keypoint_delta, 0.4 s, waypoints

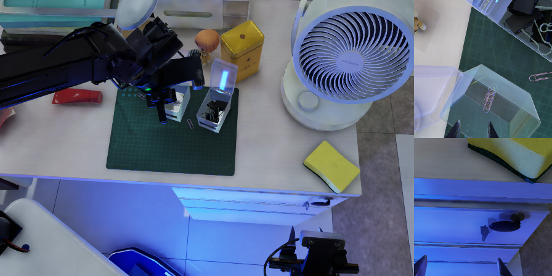R 174 748 59, 6 50 87, 100 2 -7, 53. L -114 652 352, 20 94 27, 17 24 -96, 21. Camera 735, -4 94 34, 100 5 0

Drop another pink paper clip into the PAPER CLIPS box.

R500500500496499501505499500 L379484494556481462583480472
